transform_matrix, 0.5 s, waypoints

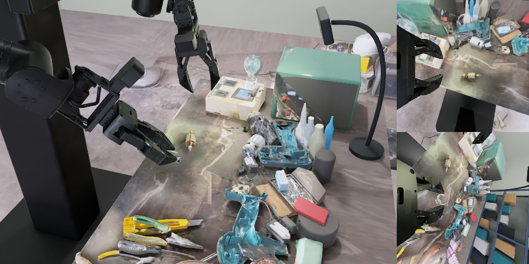R 222 -136 118, 67 30 -68, 47 -88 7, 40. L 196 168 117, 17 5 -98, -95 -24 -18, 52. Camera 498 -788 673, -26 78 -57, 95 31 0
right matrix: 0.577 0.468 0.670 0.222 0.365 -0.881 0.301 -0.136 0.731 0.071 -0.679 0.118; gripper: 0.040
left matrix: 0.247 -0.953 0.173 0.196 -0.969 -0.242 0.051 0.168 -0.006 -0.180 -0.984 0.117; gripper: 0.052

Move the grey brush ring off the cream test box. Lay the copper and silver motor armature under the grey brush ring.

right gripper: 0.028
left matrix: 0.257 -0.952 0.166 0.190 -0.967 -0.251 0.051 0.203 -0.007 -0.174 -0.985 0.127
